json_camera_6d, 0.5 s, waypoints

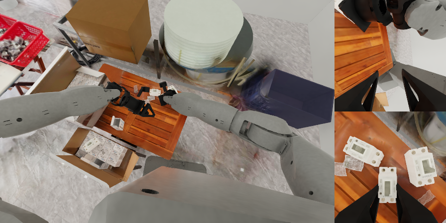R -10 -83 907, -14 -4 99, 94 -32 12, 31. L -87 13 675, 65 44 63, 62 17 -76, 54. Base. Head 9 69. Camera 873, 0 -36 -93
{"right": {"position": [-0.010, -0.083, 0.907], "rotation": [-0.307, -0.948, -0.086, 0.941, -0.316, 0.122], "gripper": 0.031}, "left": {"position": [-0.087, 0.013, 0.675], "rotation": [0.440, -0.883, 0.161, 0.624, 0.172, -0.762], "gripper": 0.054}, "base": [0.000, 0.000, 0.000], "head": [0.155, 1.207]}

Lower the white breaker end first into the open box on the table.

{"right": {"position": [-0.030, -0.049, 0.794], "rotation": [-0.371, -0.802, -0.468, 0.818, -0.521, 0.244], "gripper": 0.026}, "left": {"position": [-0.087, 0.012, 0.675], "rotation": [0.438, -0.884, 0.161, 0.623, 0.170, -0.763], "gripper": 0.055}, "base": [0.000, 0.000, 0.000], "head": [0.155, 1.209]}
